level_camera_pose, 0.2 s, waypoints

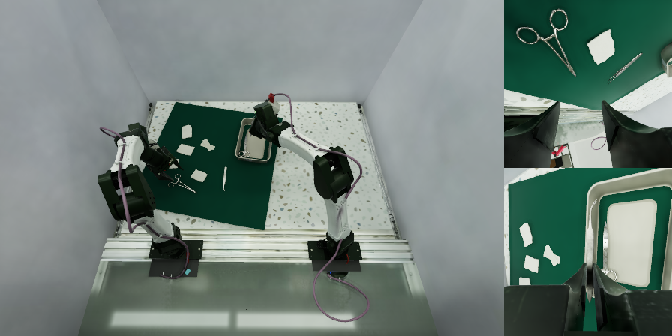R 1 821 651, -28 62 74, 87 49 -8, 8. L -309 848 446, 32 94 12, 68 -32 66, 53. Camera 962, 0 87 49, 100 0 0
R500705413472562574587549492008 L423712362532594512568468566053

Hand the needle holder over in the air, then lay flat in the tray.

R502717416506574567598506484000 L417723361505600501552497586054
